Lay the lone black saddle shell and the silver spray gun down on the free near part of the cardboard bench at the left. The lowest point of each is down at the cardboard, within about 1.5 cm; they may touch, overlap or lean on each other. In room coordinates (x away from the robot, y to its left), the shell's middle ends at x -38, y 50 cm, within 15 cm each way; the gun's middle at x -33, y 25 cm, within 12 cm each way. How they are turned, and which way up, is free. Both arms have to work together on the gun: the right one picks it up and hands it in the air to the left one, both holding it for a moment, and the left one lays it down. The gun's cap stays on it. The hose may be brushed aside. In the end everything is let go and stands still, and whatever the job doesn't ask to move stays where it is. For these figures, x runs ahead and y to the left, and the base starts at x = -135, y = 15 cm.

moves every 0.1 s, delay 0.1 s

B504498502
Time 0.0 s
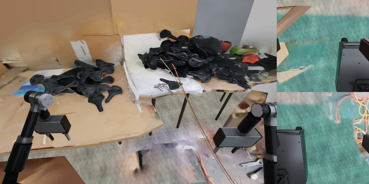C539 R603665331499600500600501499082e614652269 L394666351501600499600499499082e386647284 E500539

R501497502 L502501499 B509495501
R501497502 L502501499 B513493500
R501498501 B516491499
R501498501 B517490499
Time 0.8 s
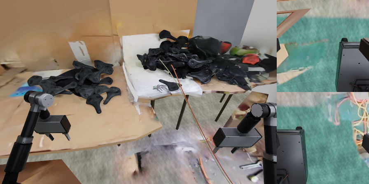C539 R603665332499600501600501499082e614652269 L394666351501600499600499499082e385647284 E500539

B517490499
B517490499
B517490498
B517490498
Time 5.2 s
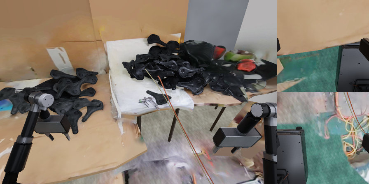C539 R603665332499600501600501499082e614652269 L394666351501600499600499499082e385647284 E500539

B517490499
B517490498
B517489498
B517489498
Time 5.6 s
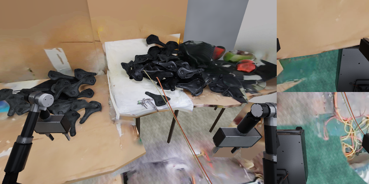C539 R603665332499600501600501499082e614652269 L394666351501600499600499499082e385647284 E500539

B517489498
B517490499
B517490499
B517490498
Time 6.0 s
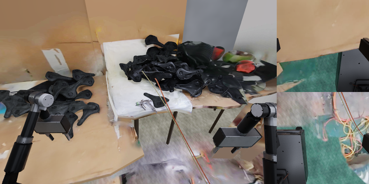C539 R603665332499600501600501499082e614652269 L394666351501600499600499499082e386647284 E500539

B517490498
B518490498
B518490498
B518490499
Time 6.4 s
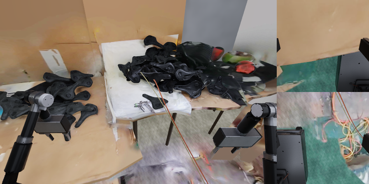C539 R603665332499600501600501499082e614652269 L394666351501600499600499499082e385647284 E500539

B517489499
B517489498
B517489498
B517490498
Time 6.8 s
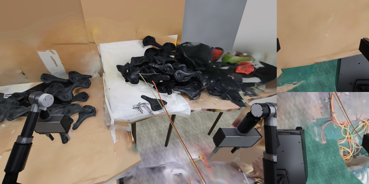C539 R603665332499600501600501499082e614652269 L394666351501600499600499499082e385647284 E500539

B517490498
B517490499
B517490499
B517490498
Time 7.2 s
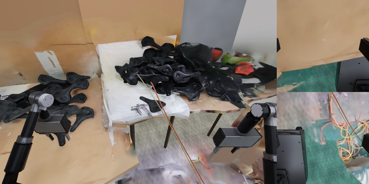C539 R603665332499600501600501499082e614652269 L394666351501600499600499499082e385647284 E500539

B518490498
B518489498
B518489498
B517489499
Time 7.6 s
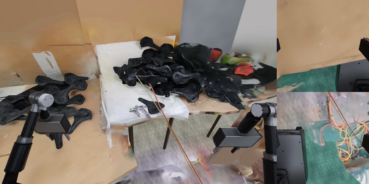C539 R603665332499600501600501499082e614652269 L394666351501600499600499499082e385647284 E500539

B517490499
B517490498
B517490498
B517490498
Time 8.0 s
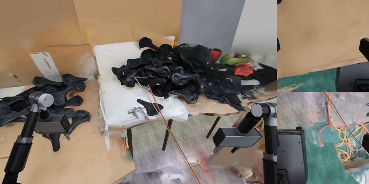C539 R603665332499600501600501499082e614652269 L394666351501600499600499499082e385647284 E500539

B517490498
B517490499
B517490499
B517489499
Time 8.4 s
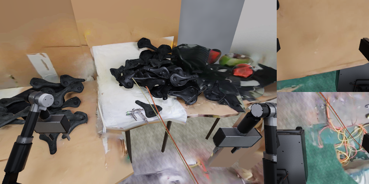C539 R603665332499600501600501499082e614652269 L394666351501600499600499499082e386647284 E500539

B518489498
B518489498
B518490498
B517490498
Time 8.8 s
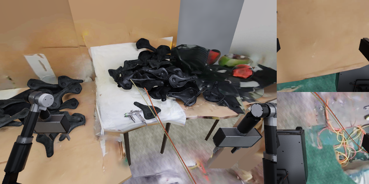C539 R603665332499600501600501499082e614652269 L394666351501600499600499499082e385647284 E500539

B517490498
B517490498
B517490498
B517490499
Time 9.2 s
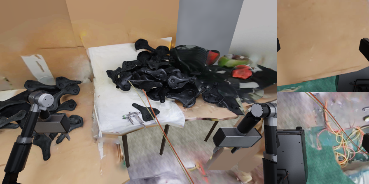C539 R603665332499600501600501499082e614652269 L394666351501600499600499499082e385647284 E500539

B517490499
B517489499
B517489498
B517489498
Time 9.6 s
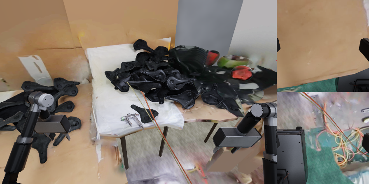C539 R603665332499600501600501499082e614652269 L394666351501600499600499499082e385647284 E500539

B518490498
B518490498
B518490498
B517490498
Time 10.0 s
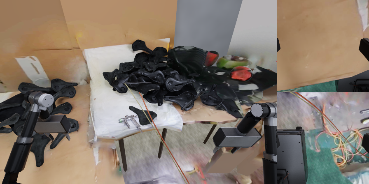C539 R603665332499600501600501499082e614652269 L394666351501600499600499499082e385647284 E500539

B517490499
B517490499
B517490498
B517489498
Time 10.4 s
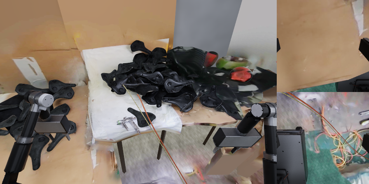C539 R603665332499600501600501499082e614652269 L394666351501600499600499499082e385647284 E500539

B517489498
B517489498
B518490499
B518490499
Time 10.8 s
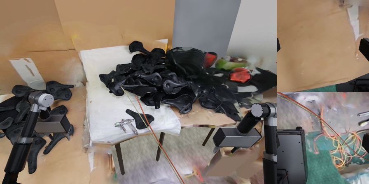C539 R603665332499600501600501499082e614652269 L394666351501600499600499499082e385647284 E500539

B518490498
B517490498
B517490498
B517490498
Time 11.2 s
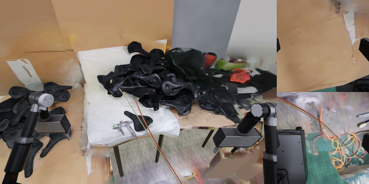C539 R603665332499600501600501499082e614652269 L394666351501600499600499499082e385647284 E500539

B517490499
B517489499
B517489498
B517489498
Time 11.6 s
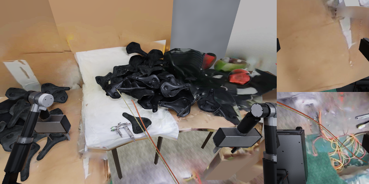C539 R603665332499600501600501499082e614652269 L394666351501600499600499499082e385647284 E500539

B517490498
B518490498
B518490499
B518490499
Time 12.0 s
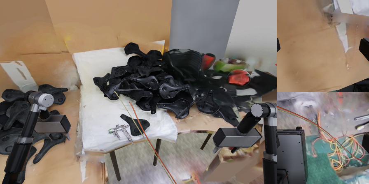C539 R603665332499600501600501499082e614652269 L394666351501600499600499499082e385647284 E500539

B517490499
B517490498
B517490498
B517490498
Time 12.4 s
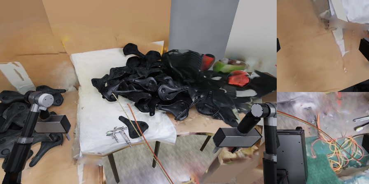C539 R603665332499600501600501499082e614652269 L394666351501600499600499499082e385647284 E500539

B517489498
B517489498
B517489499
B518490499
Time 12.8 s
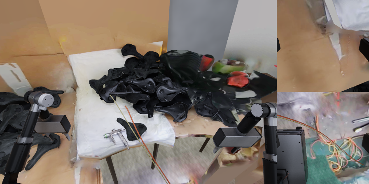C539 R603665332499600501600501499082e614652269 L394666351501600499600499499082e385647284 E500539

B518490498
B513493499
B509495499
B504497499
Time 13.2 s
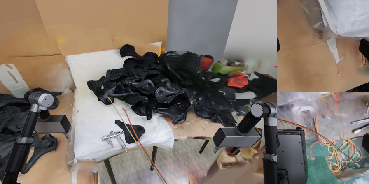C539 R603665332499600501600501499082e614652269 L394666351501600499600499499082e385647284 E500539

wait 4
L502500502e501499501
L508502507500498500500e504498504
L517505513499495500500e507496508
L526508518499493500500e511494512
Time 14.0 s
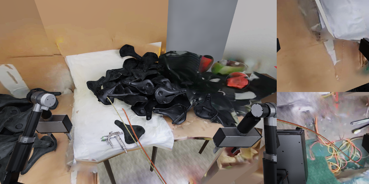C539 R603665332499600501600501499082e614652269 L397668354501600498600499503082e388646286 E500539

L533510523499491500500e514493515
L540512526499489501500e518491518
L545512529500488502500e520489520
L550513529500488502500e522486521
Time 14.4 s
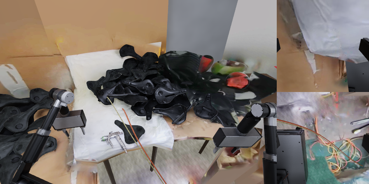C539 R603665332499600501600501499082e614652269 L417674367500600498597500523082e396642294 E500539

L553513528500487503500e524484522
L553512528502486504500e525482523
L553512526503485505500e526481522
L551511524503485505500e527478521
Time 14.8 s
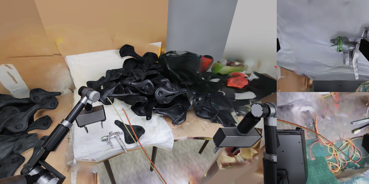C539 R603665332499600501600501499082e614652269 L437680377495600500590504542082e405636302 E500539

L548509523505486505500e527477520
L543507521506486506500e526477518
L539506519506486506500e525476517
L533503519508487505500e523477515
